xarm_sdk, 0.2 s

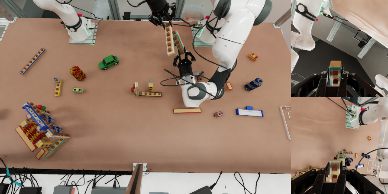R 269 131 393, 6 48 -87, -5 87 48, 32. L 296 241 237, -97 -14 18, 4 -87 -50, 32. Camera 839 24 935, -32 0 -95, -1 100 0
right.set_servo_cartesian([268.5, 131.1, 392.6, 151.1, 4.4, -179.0])
right.set_gripper_position(304)
left.set_servo_cartesian([295.7, 240.7, 236.7, -70.5, 58.2, 115.1])
left.set_gripper_position(310)

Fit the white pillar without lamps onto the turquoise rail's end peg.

right.set_servo_cartesian([280.1, 152.4, 388.2, 150.0, 5.2, -178.9])
right.set_gripper_position(4)
left.set_servo_cartesian([295.4, 241.3, 236.1, -70.7, 58.2, 114.8])
left.set_gripper_position(0)
